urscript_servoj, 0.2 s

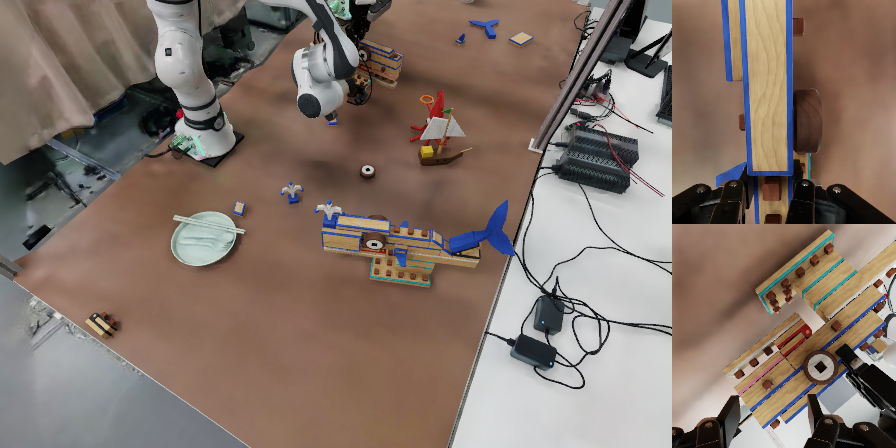R joints 37 10 -15 -147 101 113 66, 366 -155 163, -4 94 -33, -76 19 62, 60. L joints -29 16 -34 -118 11 130 -63, 276 13 173, -1 0 -100, -11 -99 0, 32. Camera 838 -1160 901, -28 50 -82, 88 48 -1
servoj([0.6392, 0.1808, -0.2659, -2.5605, 1.7585, 1.9777, 1.1550]) # right
rq_move(81) # right
servoj([-0.5143, 0.2826, -0.6008, -2.0515, 0.1859, 2.2623, -1.0921]) # left
rq_move(161) # left

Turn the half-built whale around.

servoj([0.6394, 0.1028, -0.2831, -2.5884, 1.7012, 2.0512, 1.0176]) # right
rq_move(80) # right
servoj([-0.4956, 0.2177, -0.6283, -2.0600, 0.1571, 2.2221, -0.9359]) # left
rq_move(254) # left
